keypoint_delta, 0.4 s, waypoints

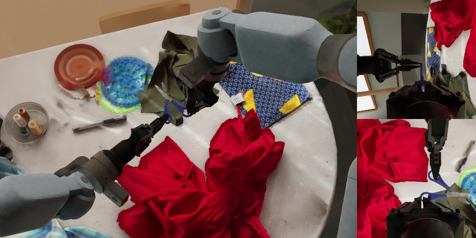R 29 1088 459, -20 97 -15, -70 -3 72, 5. L -31 1082 443, 67 24 70, -20 97 -15, 7. Camera 1236, 0 93 38, 100 0 0

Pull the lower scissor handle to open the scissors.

R505503510497500506500498495 L477497516524495476522509473
